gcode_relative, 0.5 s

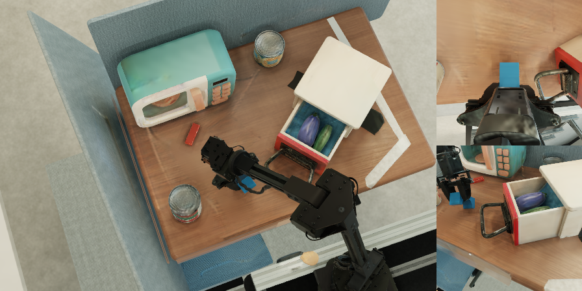R 253 147 56, -23 -32 -92, 27 -93 25, 29. Camera -16 285 1266, 28 -9 -96, -30 -95 0

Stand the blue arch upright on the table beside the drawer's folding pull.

G91 G1 X10.3 Y2.1 Z-6.8 A4.6 B-15.3 C-11.0 S0.0
